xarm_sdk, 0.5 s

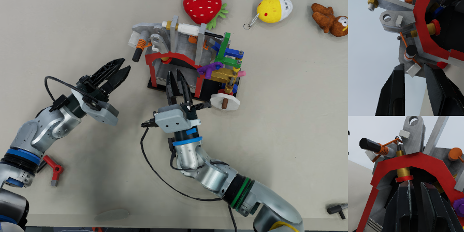R 368 -43 144, 93 20 30, 7 -91 41, 12. L 383 60 155, 63 -75 21, -9 -33 -94, 21. Camera 80 -42 663, 36 0 -93, 0 -100 0
right.set_servo_cartesian([367.6, -43.2, 143.7, 53.7, -59.6, 134.6])
right.set_gripper_position(128)
left.set_servo_cartesian([383.0, 60.1, 154.8, -77.6, -16.0, -143.3])
left.set_gripper_position(213)

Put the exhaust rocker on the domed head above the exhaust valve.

right.set_servo_cartesian([368.1, -52.7, 121.2, 62.1, -59.5, 125.1])
right.set_gripper_position(122)
left.set_gripper_position(196)
